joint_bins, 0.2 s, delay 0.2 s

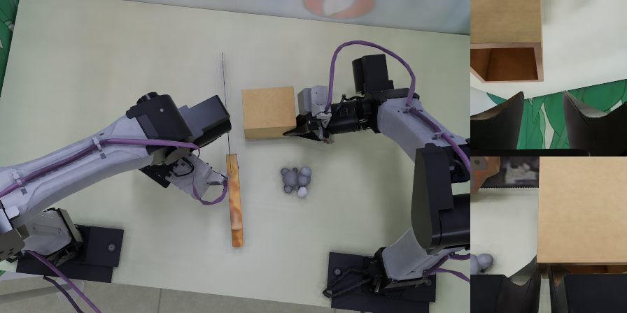R joints 13 105 52 -29 -69 -79, 263 -99 48, -15 92 -35, 99 16 -1, 7. L joints -53 91 73 -80 -14 64, 194 175 134, 11 26 -96, -89 46 2, 41. Camera 11 -20 978, 20 2 -98, 11 -99 0

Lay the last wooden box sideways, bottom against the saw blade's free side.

128 126 126 132 127 130 0 128 128 128 128 128 128 118
